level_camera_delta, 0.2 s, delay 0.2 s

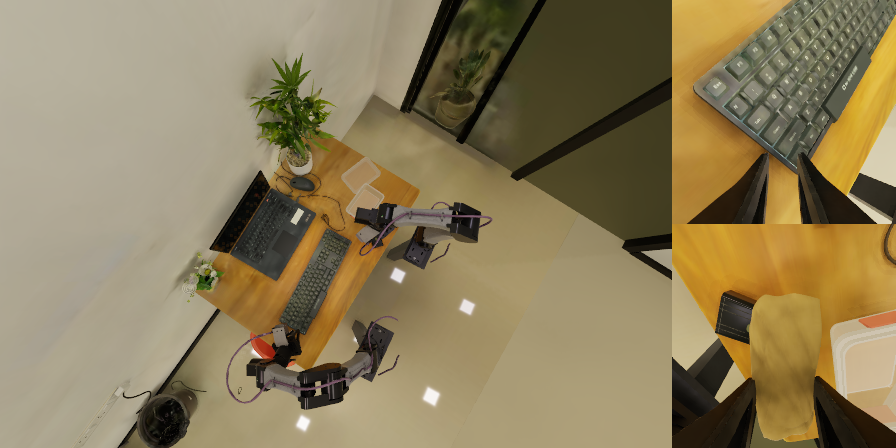R 181 1218 213, 3 100 2, -64 0 77, 42. L -151 1260 -205, 26 79 55, 88 -43 21, 21. Camera 1307, 1 98 18, 100 -1 0

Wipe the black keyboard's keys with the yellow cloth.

R546493534498495501492 L489492499499519514507
